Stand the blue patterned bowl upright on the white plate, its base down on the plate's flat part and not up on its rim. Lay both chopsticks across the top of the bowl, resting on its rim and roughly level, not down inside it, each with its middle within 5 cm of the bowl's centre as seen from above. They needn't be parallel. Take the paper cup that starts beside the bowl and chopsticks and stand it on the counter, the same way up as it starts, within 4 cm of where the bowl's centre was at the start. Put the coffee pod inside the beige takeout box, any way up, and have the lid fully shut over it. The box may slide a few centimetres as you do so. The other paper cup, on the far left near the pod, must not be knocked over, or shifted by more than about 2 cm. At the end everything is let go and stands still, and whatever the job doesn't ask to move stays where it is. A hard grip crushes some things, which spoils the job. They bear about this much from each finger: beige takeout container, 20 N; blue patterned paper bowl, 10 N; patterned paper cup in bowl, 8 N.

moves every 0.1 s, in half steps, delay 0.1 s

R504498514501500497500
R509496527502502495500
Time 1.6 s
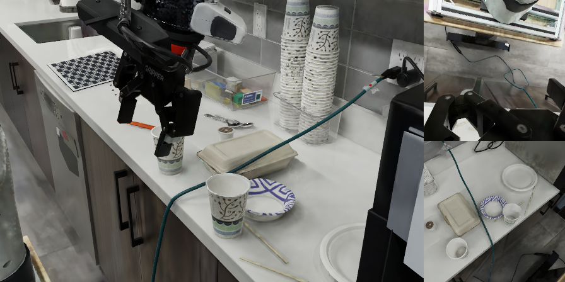C526 R477570402470595498435481574088e389485355

R520492563505504487500
R527488595505508481500
R535482628507510475500
R541478648507512471500
R549474660509514470500
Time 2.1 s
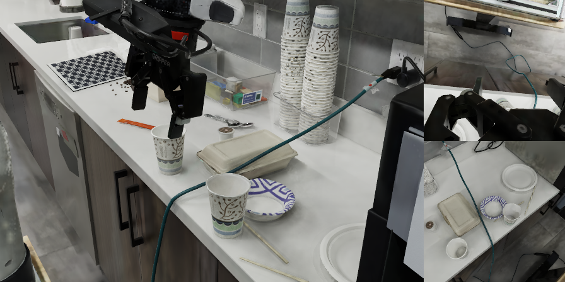C526 R481569416481598503435485575088e391484355

R552472667510514467500
R555470670511514469500
R556472672511514469500
R556472672509514470500
R555474670510514472500
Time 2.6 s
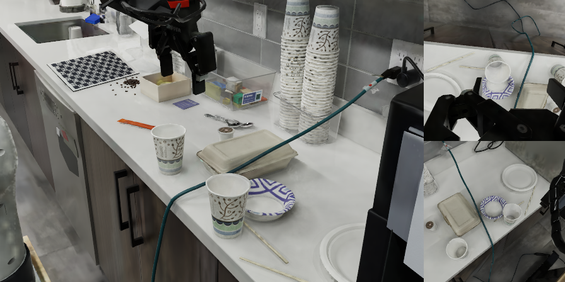C526 R491564446506599511438494579088e397480361

R550478659509514475500
R549480645508512477500
R544486609503510481500
R540488579503508486500
R532492545501506491500
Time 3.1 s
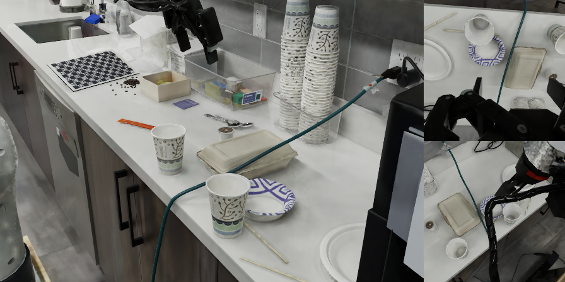C526 R497561473522596517443498582088e405475372

R525492522498504494500
R518492507
R517492504
R513494501
R513494501
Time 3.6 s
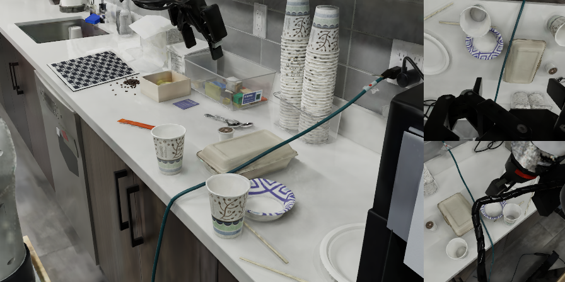C526 R499560477525595518444499583088e408474375

R509496501
R505498502
hold
hold
R498500496
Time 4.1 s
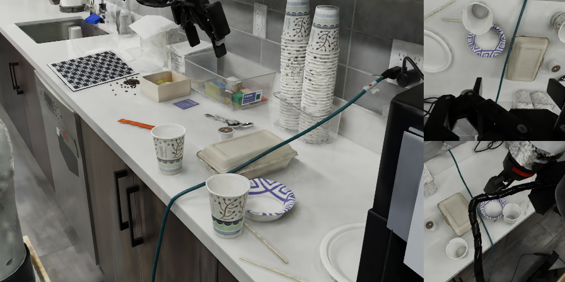C526 R501560477526595517445501583088e408474376

R498500494
R498500496
hold
hold
hold
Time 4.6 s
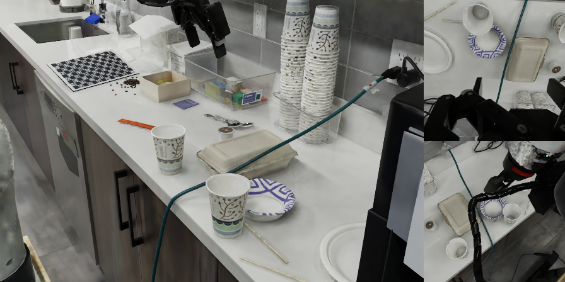C526 R501560477526595516445501583088e408474377

R499506507497496499460
R499512518493490499460
R500530546482474494460
R502548571473462492460
R505568598464446492460
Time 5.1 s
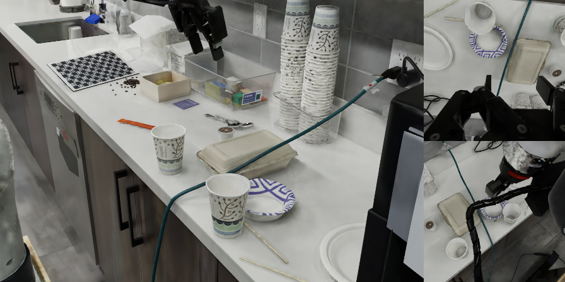C526 R500562479528595513440507580060e411474379

R509580618457438490460
R514588629453432492460
R515590637451430493466
R515592642449430493476
R512592645449428493486
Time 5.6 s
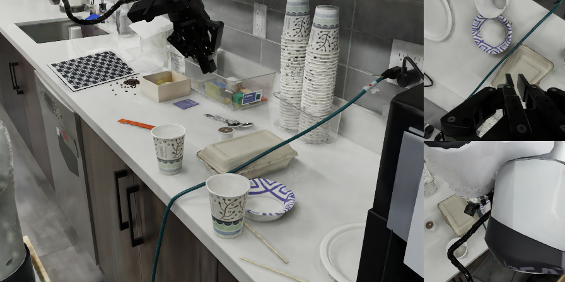C526 R501574497537593496418534546008e430475396

R505594645450430495500
R501596645450430495500
R499596646450430495500
R497598647449428493500
R496602643449430493500
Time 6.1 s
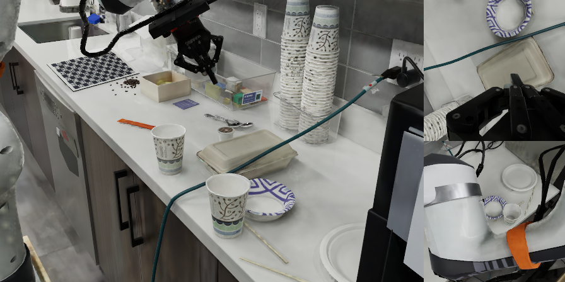C526 R504589519549586485413549495000e450487419

R499604640449432493500
R503612629455438497500
R506616621459444500500
R509614603467456503500
R512608589472462505500
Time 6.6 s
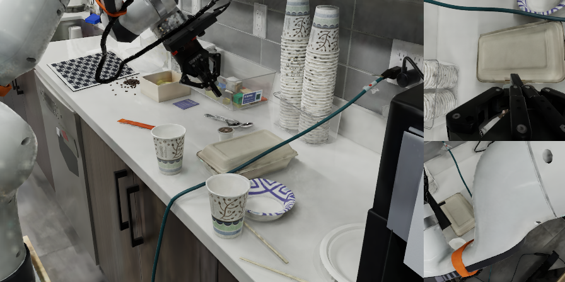C526 R507605539559579482425545451000e457508439

R504586570478472505500
R498566557484478504500
R488540544490482502500
R480524535493486503500
R477514527494488502500
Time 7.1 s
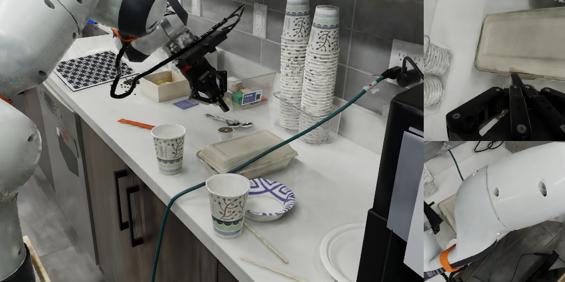C526 R511617547559578481430538440000e458523448

R473512524494488502500
R472514521496488502500
R471516519496490502500
R474516515496492502500
R483512512498494501500
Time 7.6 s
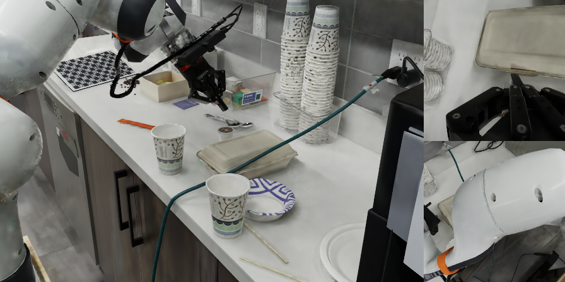C526 R510618549560578482432537437000e457524449

R492508506
R499504503
hold
hold
hold
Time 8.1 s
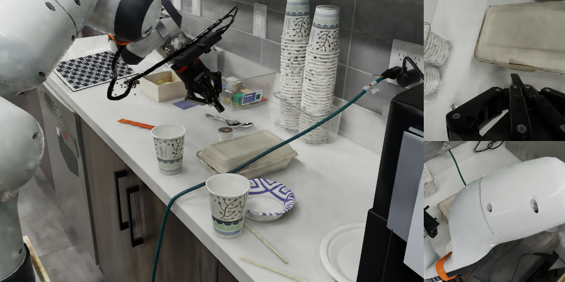C526 R508619550560578482433537435000e455525450

hold
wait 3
R501510497
R503522497
R507550497
R512576497
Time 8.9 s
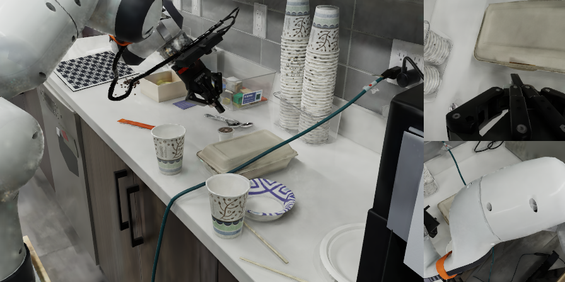C526 R509620551560578482433536435000e456527450

R516596497
R517604499
R516592502
R515578504502502495500
R515554504503502492500
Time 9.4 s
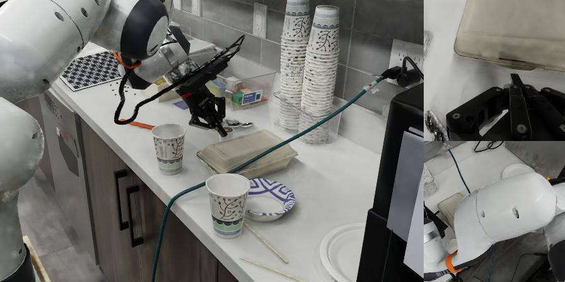C526 R510638548557580481432533434000e458534452

R516536502503502492500
R514514498503500492500
R516498496503500492500
R513484495503500492500
R512474493503500492500
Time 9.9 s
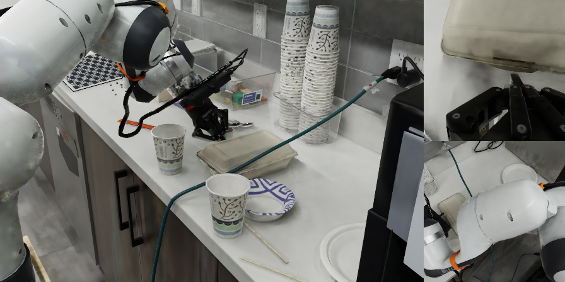C526 R512645547557580482432533435000e458538453

R509460492503500492500
R507450491501500493500
R507436486501500493500
R506426478499500494500
R507412466
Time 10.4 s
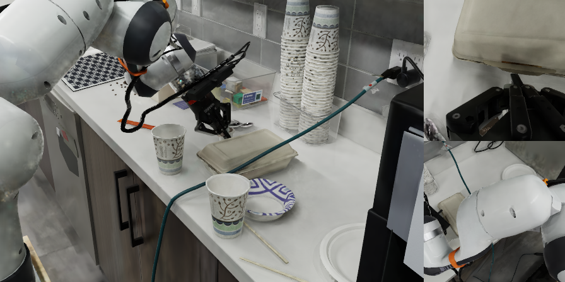C526 R514639548558580483432536435000e459535452

R509400455
R512394441
R514392431
R513400423
R512410421
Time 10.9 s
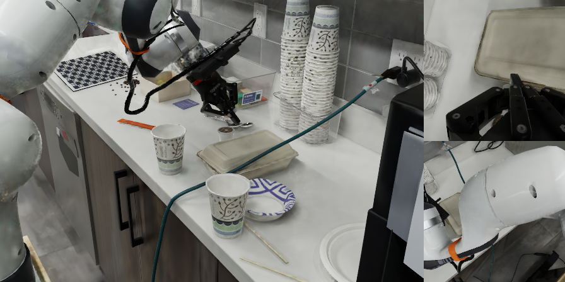C526 R519623544560579484433538436000e460523447

R503434431
R496452441
R488474457
R485486470
R484492478
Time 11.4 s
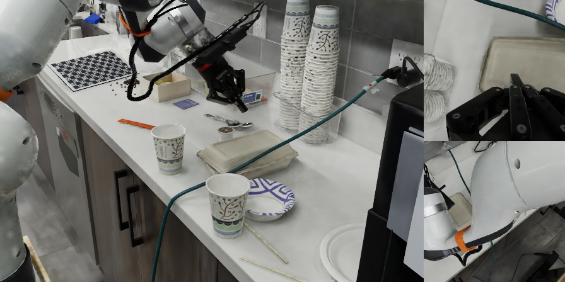C526 R523613537560578482433537436000e460513441

R486494482
R487492484
R490490487
R493490490
R498494494
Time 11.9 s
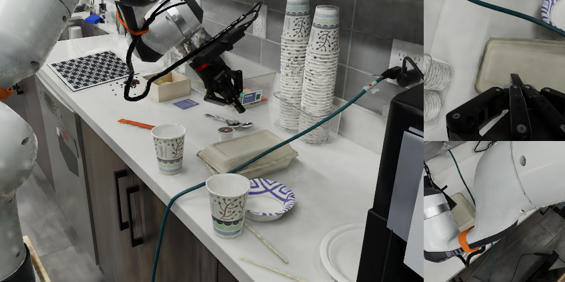C526 R521613535560578482433536435000e460511440

hold
hold
R501504502
R502504504
R502502504
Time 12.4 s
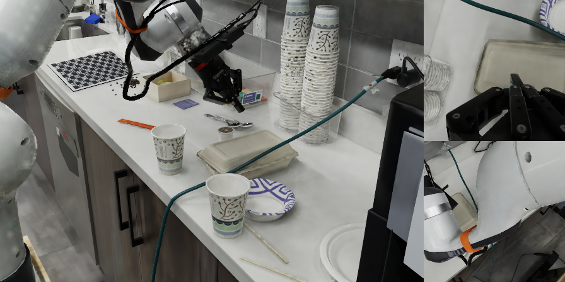C526 R520612534560578482433536435000e460509439

R502502504
R502502504
R502502504
R502502504
R502502504
R498508510
R494512518
R483526536
R473538555
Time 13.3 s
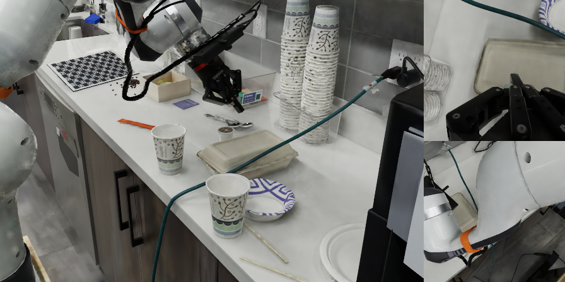C526 R520613534559579482433536435000e460510439

R465556571
R462570579
R473580568
R483586557496502495500
R498580540495502493500
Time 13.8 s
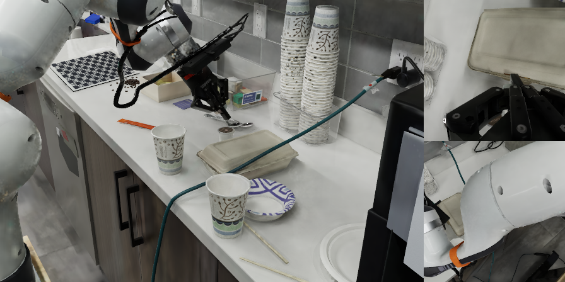C526 R511623545558580484433536435000e458520446

R506572530497502493500
R513550521497502493500
R514534518497502493500
R513514516499500492500
R513504514499500492500
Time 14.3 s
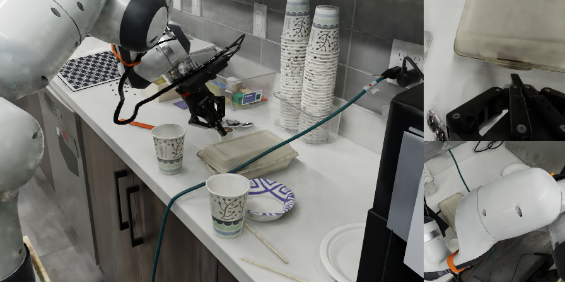C526 R510636548557580483432535435000e457531451

R512498512499500492500
R511496511499500492500
R510496509497500493500
R508498508497500493500
R507500506497500493500
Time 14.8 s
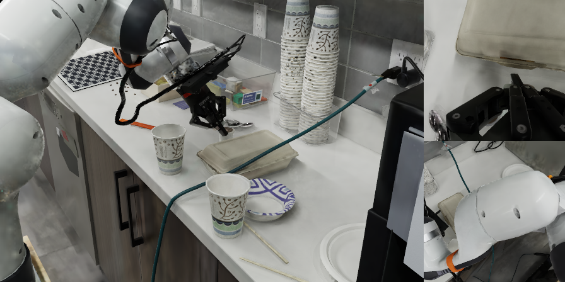C526 R511636549558580484432536436000e457532452

R503500503498500494500
hold
hold
R503498497
R503498497
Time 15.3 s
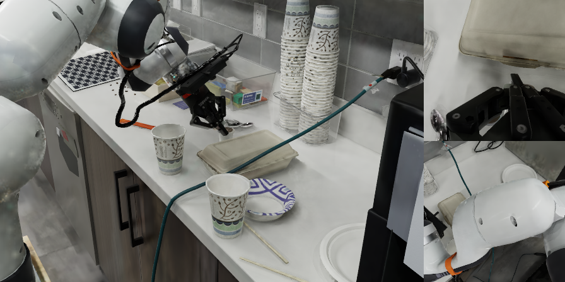C526 R511636550560578483434537435000e456534453

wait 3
R499504498
R498510496
R500524496
R502538495
R504546494
R507548495
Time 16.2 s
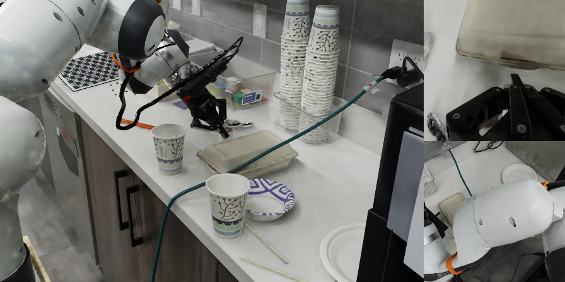C526 R512638548560578482433536435000e456535453

R508538494
R511526495
R511510495
R508500494
R504490494
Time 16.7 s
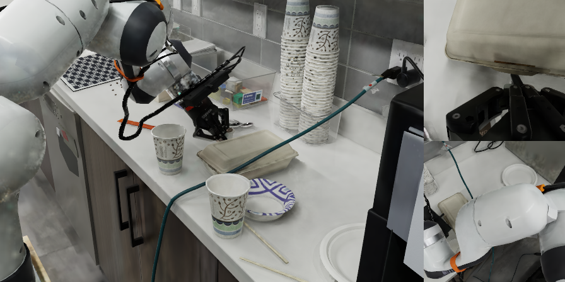C526 R514643546561577481433536435000e457537453

R502484495
R499474494
R497468493
R496466491
R495466487
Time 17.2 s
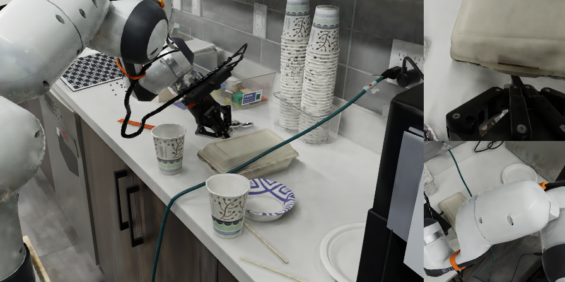C526 R515641547561577481433538436000e457536453

R494474485500496504500
R491480484500496504500
R491488484500496504500
R489492485498496505500
R490494487501496506500
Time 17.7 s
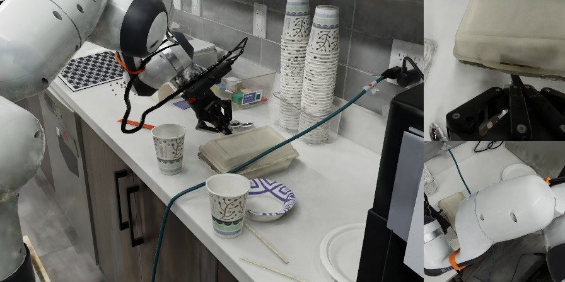C526 R515638547562577482433538436000e457533452

R493494488501496506500
R493494488501496506500
R491496489500496504500
R489500489
R488504492
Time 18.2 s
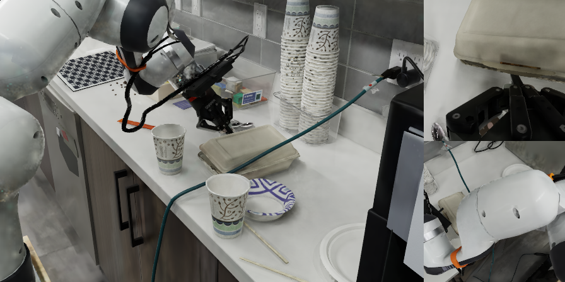C526 R516636546561577483434538435000e458531451

R490506496
R495506498
R498504501
hold
R502500504
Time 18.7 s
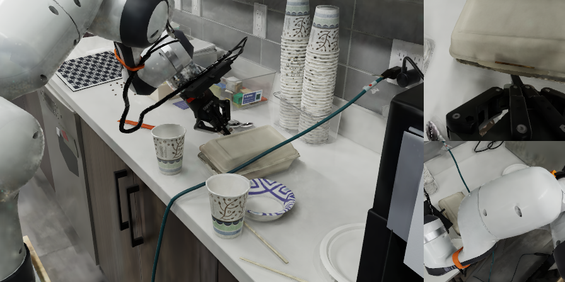C526 R514637544560578483434537435000e458529451

R502500504
R502500504
R502500504
R502500504
R502500504
R502500504
R502500504
R502500504497502499500
hold
R503500501489502494500
R503502497483502490500
R501500497477502488500
R501498497476500484500
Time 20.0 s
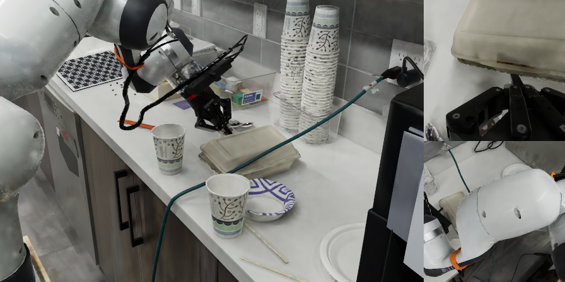C526 R515635544561576479434535433000e457531452

R507490497475500482500
R511482495477500482500
R517468493479500481500
R521458489481500482500
R523444484487500486500
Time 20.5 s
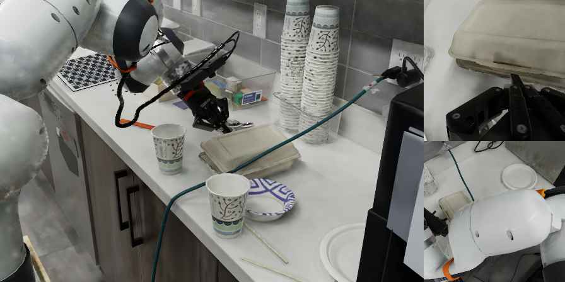C526 R514633542566569469436529428000e453536455

R528436479491500489500
R531426470496500491500
R531418461499500494500
R528420449506500498500
R526424443510500502500
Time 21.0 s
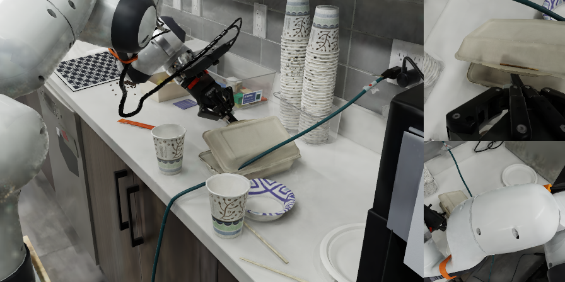C526 R518623540568566467437529428000e452532453

R517444447510498504500
R508460453510500504500
R497480462508500503500
R490492472
R489500479
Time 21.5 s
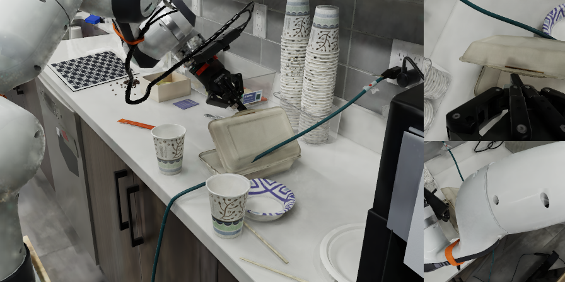C526 R523614535566569471437531429000e455519447

R488502483
R492502486
R495498487
R498498490
R501498493
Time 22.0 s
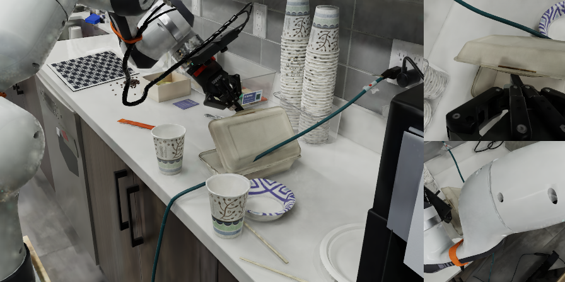C526 R522614533566569471436532430000e455517446

hold
hold
hold
R502502504
R502500504
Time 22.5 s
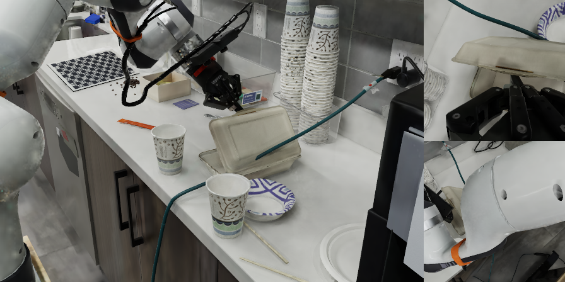C526 R521614532566570472436532430000e455515445

R502500504
R502500504
R502500504
R502500504
R502500504
R497502512
R492504521
R480510541498496501500
R471516560496492502500
R464524574492476506500
R463530581487464510500
R470534578482448514540
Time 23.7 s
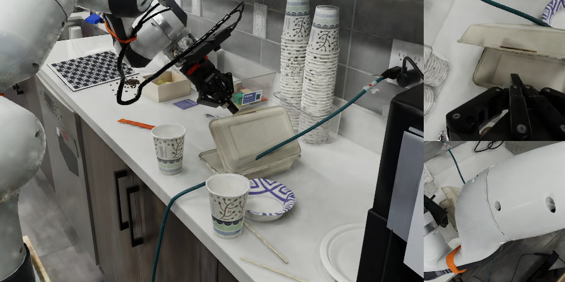C526 R516615539566571476441530425000e454518447

R479534572479436518540
R483534566476428521540
R482534560475422524540
R481536552474420526540
R477536549474418526540
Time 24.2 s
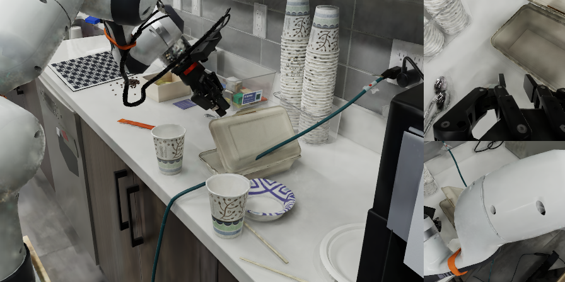C526 R510620553564577495474515405037e455520448

R478534544477424523536
R478532540478432520527
R482530529483448516517
R484526524486460513507
R489522515491476508500
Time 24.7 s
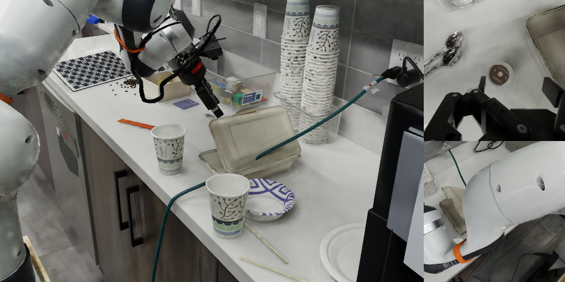C526 R507624560553584510515502401078e460521446

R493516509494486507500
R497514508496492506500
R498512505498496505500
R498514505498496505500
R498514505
